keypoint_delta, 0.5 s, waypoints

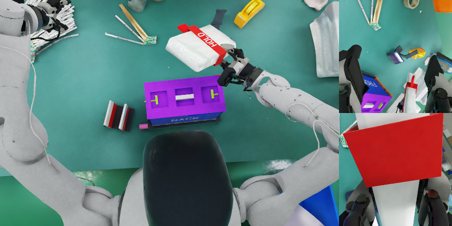R 186 973 389, -76 10 65, 38 -74 55, 44. L -348 845 474, 28 79 55, 41 -62 67, 70. Camera 1279, 0 99 16, 100 0 0

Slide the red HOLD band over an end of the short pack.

R559520488526490535512511506 L500500500502497503498503497
